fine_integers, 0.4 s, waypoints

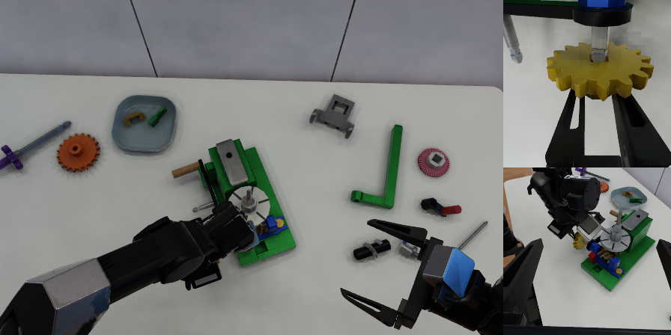R 188 -138 303, 41 88 -23, 90 -43 -1, 96. L 245 101 64, 29 3 -96, -89 -36 -28, 24. Camera 71 4 894, 38 1 -93, 3 -100 0
18760,-13830,30276,-17320,-10928,-13617,9612,24540,10138,6403,-24266,16495,-3384,2383

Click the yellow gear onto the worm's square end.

18698,-13860,30306,-17462,-10913,-13626,9715,25096,8523,6330,-23555,16040,-4126,0
